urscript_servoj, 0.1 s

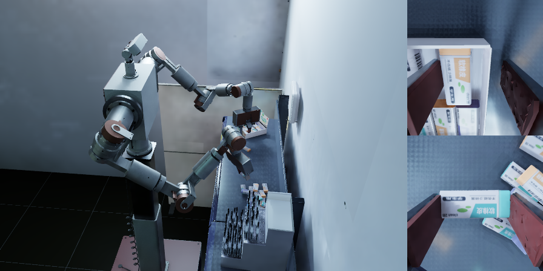R joints 147 -91 -110 -81 26 114 -7, 544 -129 61, 27 20 -94, 60 -80 0, 52. L joints -132 -83 134 -90 -36 115 12, 546 285 20, 0 0 -100, -88 -48 0, 45. Camera 496 -1561 1259, -8 82 -56, 99 10 0
servoj([2.5621, -1.5940, -1.9222, -1.4092, 0.4490, 1.9911, -0.1178]) # right
rq_move(97) # right
servoj([-2.3060, -1.4460, 2.3398, -1.5742, -0.6306, 2.0063, 0.2035]) # left
rq_move(118) # left

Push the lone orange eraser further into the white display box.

servoj([2.6174, -1.6710, -1.9789, -1.2461, 0.4947, 1.9000, -0.2570]) # right
rq_move(132) # right
servoj([-2.2951, -1.4514, 2.3524, -1.6014, -0.6228, 2.0241, 0.1769]) # left
rq_move(117) # left
